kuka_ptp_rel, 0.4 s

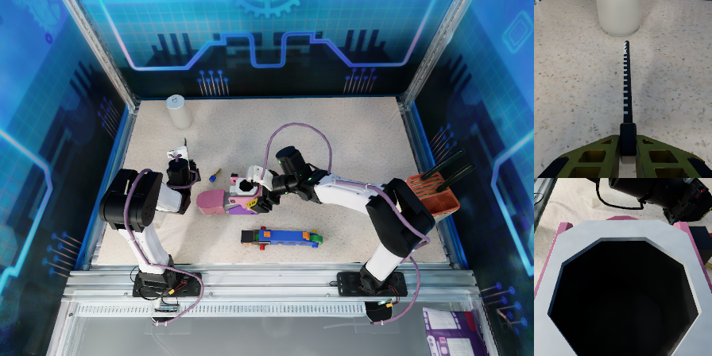R joints 42 96 54 1 -38 -29, 249 55 129, 3 86 -51, 100 -3 1, 73. L joints -7 105 28 49 -15 -8, 416 297 45, 88 15 -45, 17 -98 0, 9. Camera -164 -8 951, 49 1 -87, 0 -100 -2

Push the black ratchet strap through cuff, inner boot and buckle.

R: PTP_REL {A1 -0.93, A2 -8.13, A3 -8.48, A4 5.46, A5 4.97, A6 7.06}
R: GRIP(60.1)
L: PTP_REL {A1 -3.24, A2 -13.43, A3 -6.52, A4 -6.26, A5 3.98, A6 2.87}
L: GRIP(0.0)
